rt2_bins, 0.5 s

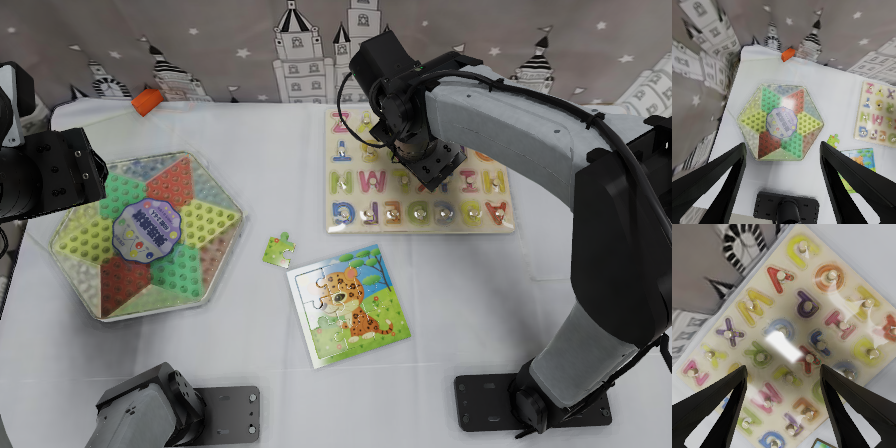R 351 -108 62, 29 -23 -93, -75 -66 -7, 76. L 238 306 241, 48 3 -88, 21 -97 8, 76. Camera 10 38 684, 35 -3 -94, -4 -100 1

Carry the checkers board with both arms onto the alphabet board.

0 125 155 131 129 124 161 61 113 150 88 114 118 164 61
